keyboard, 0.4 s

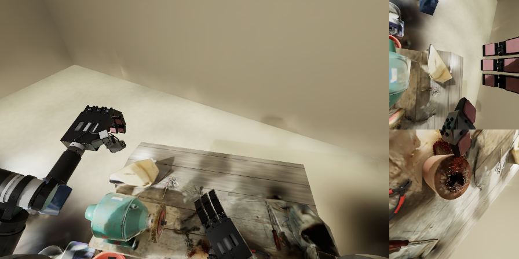R 88 857 242, -79 54 29, 31 -6 95, 117, tips -37 84 167, 68 209 226, 65 236 200, 65 256 169. L -296 545 493, 84 33 43, 51 -25 -82, 65, tips -26 -97 159, -18 -165 176, -26 -185 150, -24 -204 122. Base. Camera 985, 0 71 71, 100 0 0

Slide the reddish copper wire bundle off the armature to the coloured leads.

R> a12 f1 s29 k9 q6 l1 L> x1
